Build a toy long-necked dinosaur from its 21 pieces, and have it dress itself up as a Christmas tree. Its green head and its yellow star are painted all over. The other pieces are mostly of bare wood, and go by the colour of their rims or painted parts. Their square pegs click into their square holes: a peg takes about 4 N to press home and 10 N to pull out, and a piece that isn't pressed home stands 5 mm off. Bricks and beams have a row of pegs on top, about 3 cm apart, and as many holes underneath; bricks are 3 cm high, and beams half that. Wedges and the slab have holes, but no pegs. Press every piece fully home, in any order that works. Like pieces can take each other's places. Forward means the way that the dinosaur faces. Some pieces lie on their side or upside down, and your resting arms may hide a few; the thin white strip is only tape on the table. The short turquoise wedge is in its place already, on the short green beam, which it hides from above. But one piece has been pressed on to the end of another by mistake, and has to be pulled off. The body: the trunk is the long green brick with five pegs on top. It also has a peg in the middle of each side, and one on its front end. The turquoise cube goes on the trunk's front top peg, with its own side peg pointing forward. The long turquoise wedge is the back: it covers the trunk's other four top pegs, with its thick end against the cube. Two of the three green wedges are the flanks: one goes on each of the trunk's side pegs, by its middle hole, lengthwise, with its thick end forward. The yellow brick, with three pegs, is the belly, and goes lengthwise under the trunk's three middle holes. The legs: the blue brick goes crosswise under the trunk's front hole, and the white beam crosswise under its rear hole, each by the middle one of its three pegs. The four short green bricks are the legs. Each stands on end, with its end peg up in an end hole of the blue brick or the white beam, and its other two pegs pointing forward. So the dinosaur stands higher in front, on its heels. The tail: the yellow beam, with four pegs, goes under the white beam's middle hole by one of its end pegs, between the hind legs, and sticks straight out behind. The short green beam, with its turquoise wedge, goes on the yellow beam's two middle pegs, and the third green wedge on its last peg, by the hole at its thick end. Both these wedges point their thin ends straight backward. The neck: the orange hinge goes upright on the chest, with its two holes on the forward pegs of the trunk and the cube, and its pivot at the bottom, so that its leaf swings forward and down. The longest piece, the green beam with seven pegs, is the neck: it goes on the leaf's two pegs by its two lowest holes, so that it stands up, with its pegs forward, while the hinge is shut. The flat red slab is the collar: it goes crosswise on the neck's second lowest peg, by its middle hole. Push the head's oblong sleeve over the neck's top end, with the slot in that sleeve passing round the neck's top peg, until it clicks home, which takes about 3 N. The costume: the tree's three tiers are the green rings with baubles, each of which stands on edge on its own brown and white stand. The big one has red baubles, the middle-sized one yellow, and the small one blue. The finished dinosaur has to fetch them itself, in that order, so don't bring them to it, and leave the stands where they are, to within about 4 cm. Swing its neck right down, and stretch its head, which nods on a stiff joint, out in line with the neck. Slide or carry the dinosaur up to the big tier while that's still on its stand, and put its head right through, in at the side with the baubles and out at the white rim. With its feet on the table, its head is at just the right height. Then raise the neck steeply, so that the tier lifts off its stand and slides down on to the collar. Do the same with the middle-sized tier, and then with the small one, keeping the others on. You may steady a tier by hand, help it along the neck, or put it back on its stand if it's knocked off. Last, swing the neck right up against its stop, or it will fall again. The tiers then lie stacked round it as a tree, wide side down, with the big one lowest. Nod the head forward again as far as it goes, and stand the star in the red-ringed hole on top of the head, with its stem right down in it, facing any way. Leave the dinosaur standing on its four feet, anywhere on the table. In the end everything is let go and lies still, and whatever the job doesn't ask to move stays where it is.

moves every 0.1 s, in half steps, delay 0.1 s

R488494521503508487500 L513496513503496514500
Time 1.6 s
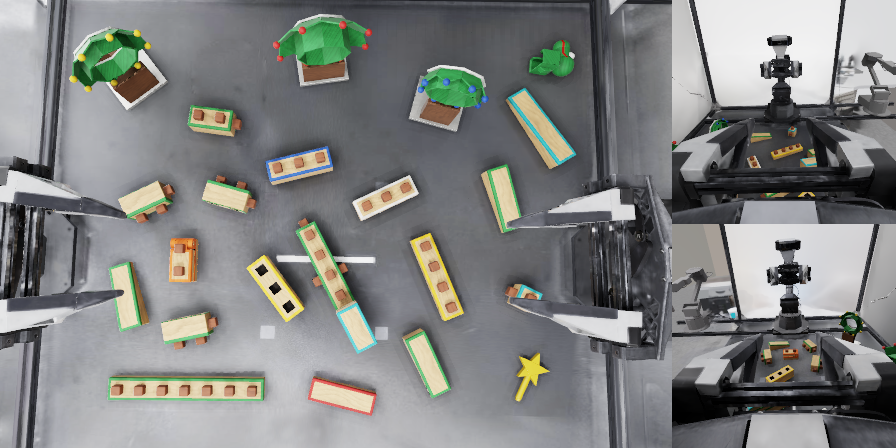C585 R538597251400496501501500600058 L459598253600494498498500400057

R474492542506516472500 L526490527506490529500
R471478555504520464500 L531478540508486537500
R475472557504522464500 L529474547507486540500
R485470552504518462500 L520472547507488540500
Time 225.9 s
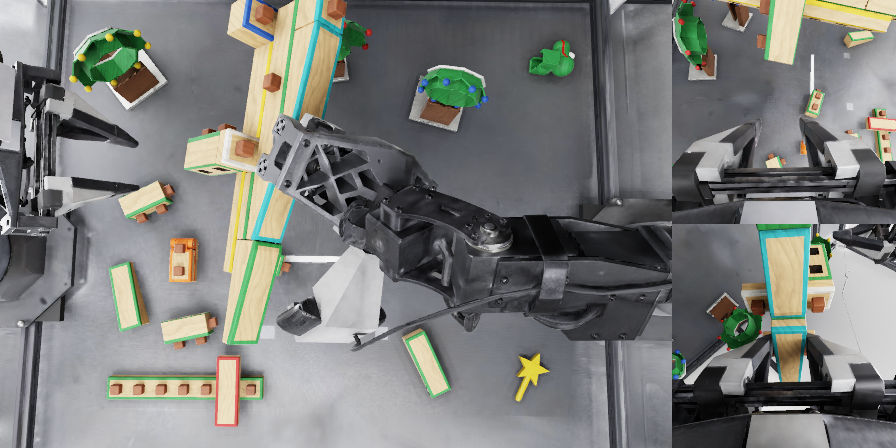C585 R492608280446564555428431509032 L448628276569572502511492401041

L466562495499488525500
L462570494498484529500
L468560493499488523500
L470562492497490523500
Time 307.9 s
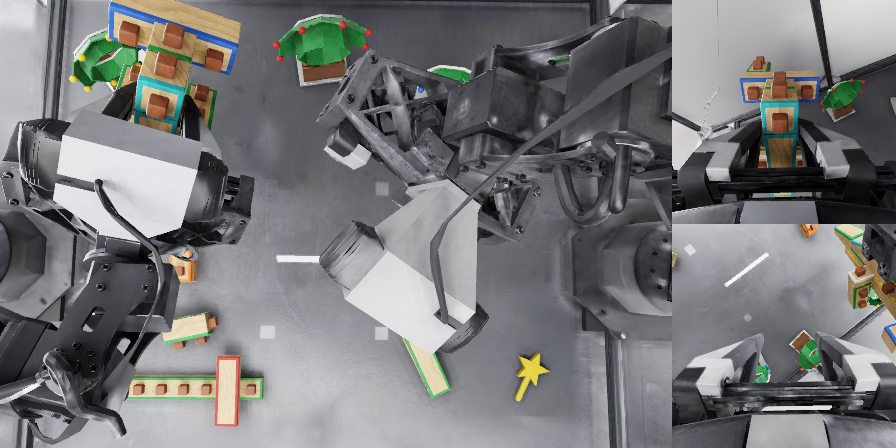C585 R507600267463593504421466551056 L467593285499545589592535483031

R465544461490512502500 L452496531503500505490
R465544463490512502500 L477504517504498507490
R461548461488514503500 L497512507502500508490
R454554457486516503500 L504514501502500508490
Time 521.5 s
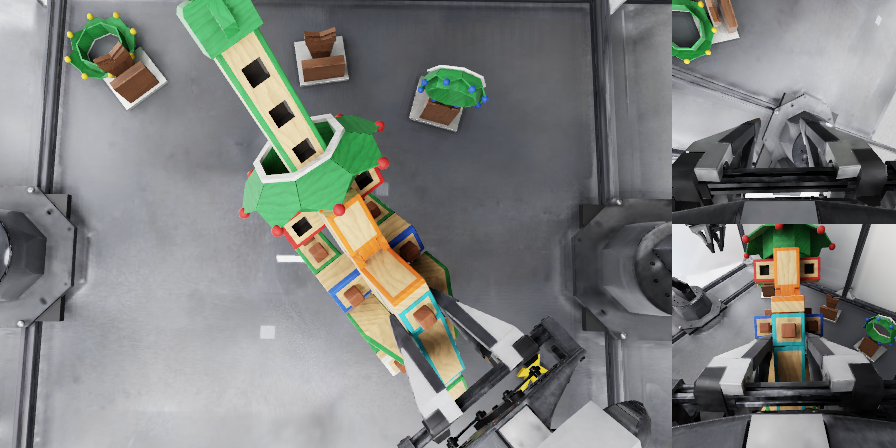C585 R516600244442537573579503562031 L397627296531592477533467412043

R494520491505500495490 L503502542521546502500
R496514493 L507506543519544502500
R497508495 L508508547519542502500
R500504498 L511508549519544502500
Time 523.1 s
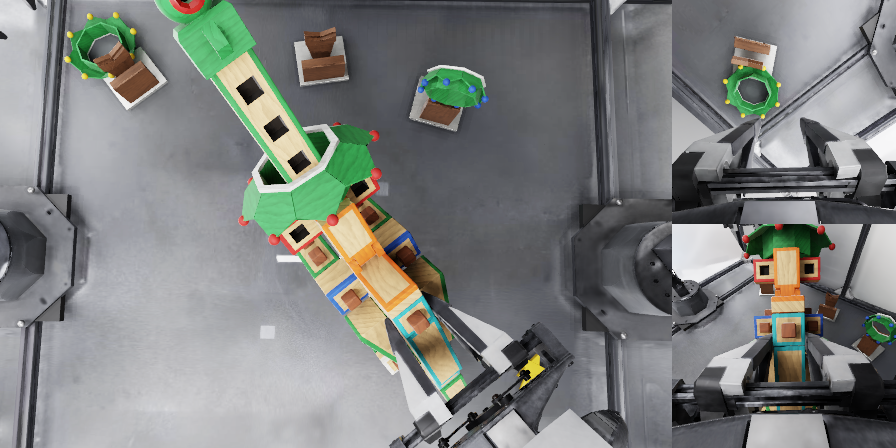C585 R516603243443536573579500562031 L407640326507599486432495427043

L534512544517546502500
L536512543517546502500
L538512541515546503500
L540512540515546503500
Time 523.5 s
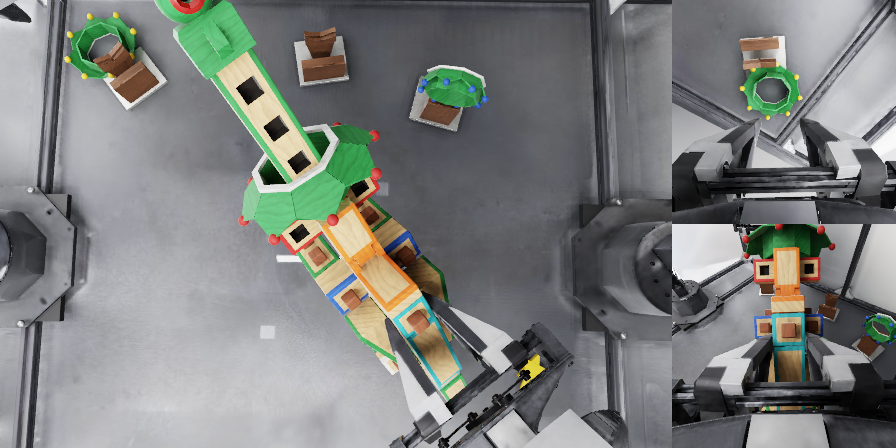C585 R516603243443536573579500562031 L412644332503599491416498446043

L542516540515544503500
L541518538515542501500
L536518533513538501500
L526508525511526502500
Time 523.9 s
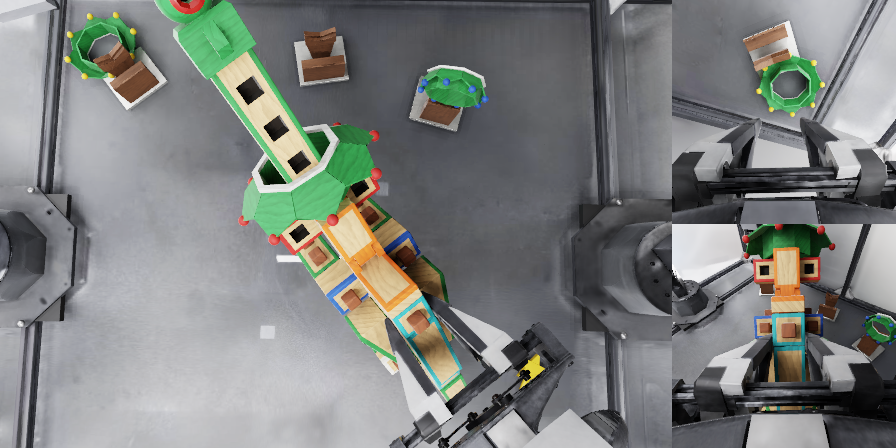C585 R516603243443536573579500562031 L418650338500600495404499472043

L518508517508514500500
L515508511508508498500
L510510510508506498500
L507510505506506501500
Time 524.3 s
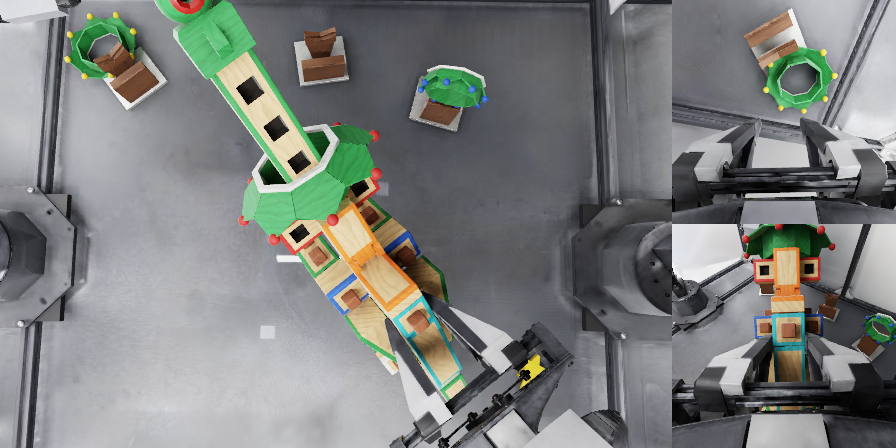C585 R516603243443536573579500562031 L420653341500600498403500478043

L506510501504506501500
L508510500502506502500
L508510500
L506510499
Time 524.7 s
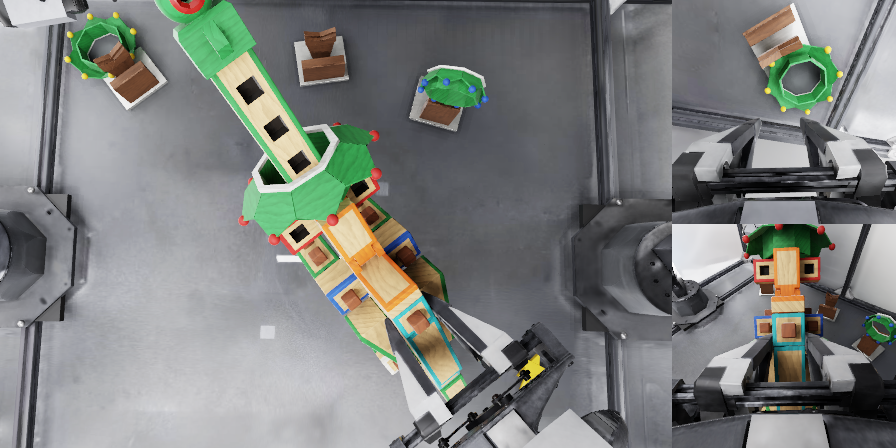C585 R516603243443536573579500562031 L421656341499600498402499479043

L504504499
L504498499
L502494500
L504492499
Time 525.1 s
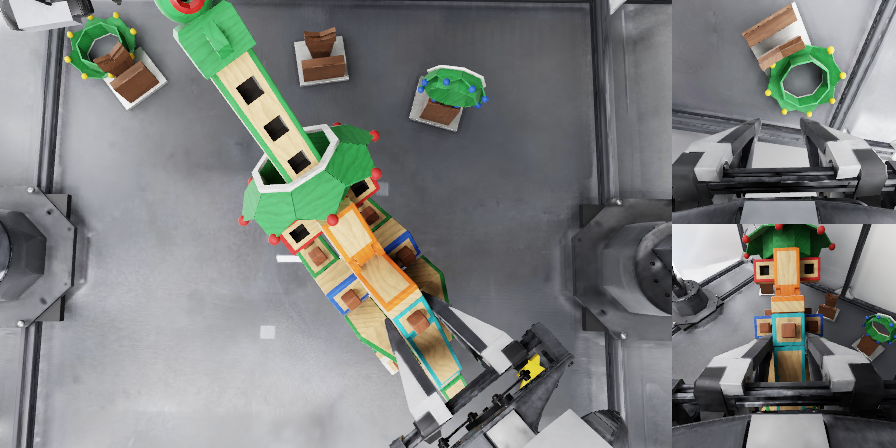C585 R516603243443536573579500562031 L421658341499600498402499480043

L506492499
L504494499
L504492499
L502494500
L502494500
L502492502
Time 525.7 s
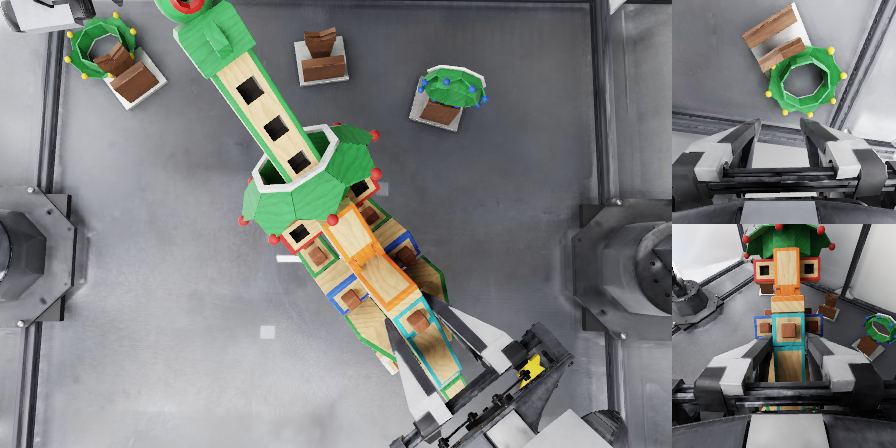C585 R516603243443536573579500562031 L421658341499600499402498481043

L500494502
L500496502
hold
hold
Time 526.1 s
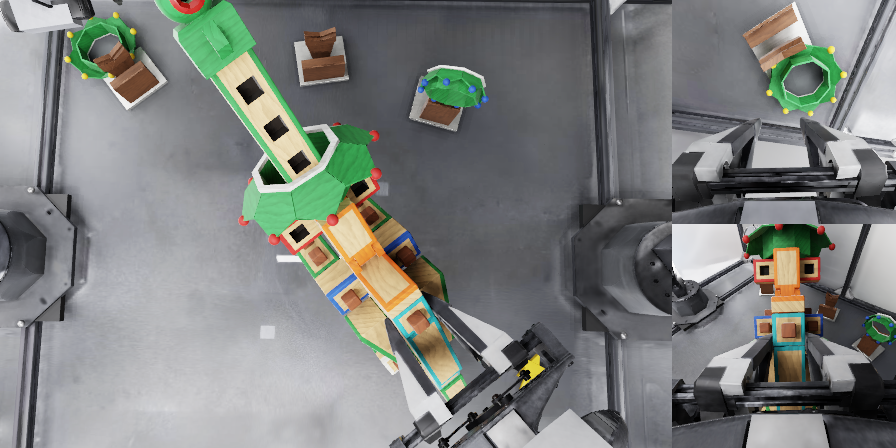C585 R516603243443536573579500562031 L422657341499600499402499481043

hold
L480478476500484498500
L461456451495470497500
L452450439493462495500
L449456437493460495500
L458470450493468495500
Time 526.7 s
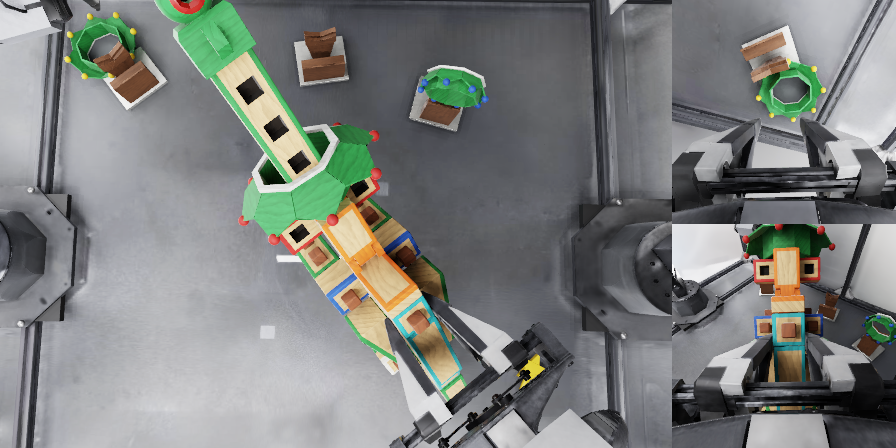C585 R516603243443536573579500562031 L415649332502600498407501463043

L462476449491466496500
L461480445489458496500
L465486450489454496500
L471498459489456496500
